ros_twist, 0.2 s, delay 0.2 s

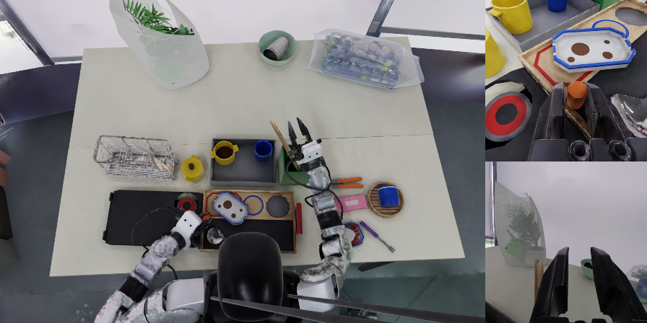R 439 -137 204, 88 34 32, 32 -94 12, 20. L 218 112 62, 62 -61 -50, -70 -71 0, 16. Camera -26 20 1103, 37 -1 -93, -3 -100 0

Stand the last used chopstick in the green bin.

right_twist: {linear: {x: 0.002, y: -0.001, z: 0.002}, angular: {x: 0.02, y: -0.01, z: -0.01}}
right_gripper: {position: 0.020}
left_twist: {linear: {x: 0.000, y: 0.000, z: 0.000}, angular: {x: 0.00, y: 0.00, z: 0.00}}
left_gripper: {position: 0.013}
